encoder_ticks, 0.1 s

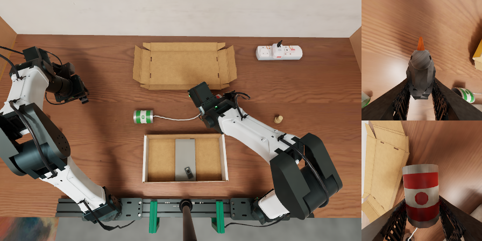R joints 33 103 62 -26 21 92, 365 -89 74, 50 -10 -86, -78 -47 -41, 52. L joints 24 119 93 -54 16 4, 413 399 86, 26 -16 -95, 31 -92 24, 37. Camera 65 30 790, 32 -1 -95, 0 -100 1
2428,3218,2750,1757,2281,3094,52,2326,3404,3102,1436,2229,2094,37

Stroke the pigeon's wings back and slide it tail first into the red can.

2440,3148,2650,1909,2290,2945,40,2305,3306,3019,1497,2344,2115,20
